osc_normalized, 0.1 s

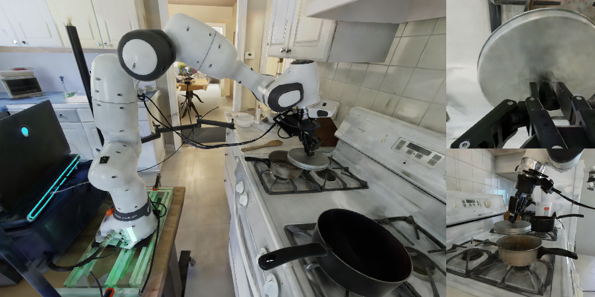R 681 117 144, 33 7 -94, -14 99 2, 22. Camera 322 -503 496, 2 88 -48, 100 -2 1

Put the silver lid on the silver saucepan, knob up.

[-0.038, 0.042, -0.001, 0.001, -0.001, -0.003, 1.00]
